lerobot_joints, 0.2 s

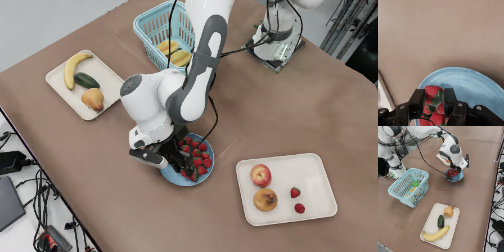R joints -5 37 14 -99 26 132 -30, 654 180 71, -3 47 -88, 31 -83 -45, 25. Camera 839 410 966, -31 -34 -89, -74 67 0
{"j1.pos": -5.1, "j2.pos": 36.9, "j3.pos": 13.7, "j4.pos": -98.7, "j5.pos": 26.2, "j6.pos": 132.2, "j7.pos": -30.2, "grip.pos": 40}

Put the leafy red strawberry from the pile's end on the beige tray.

{"j1.pos": -1.6, "j2.pos": 30.1, "j3.pos": 13.9, "j4.pos": -106.7, "j5.pos": 25.3, "j6.pos": 136.6, "j7.pos": -28.0, "grip.pos": 0}
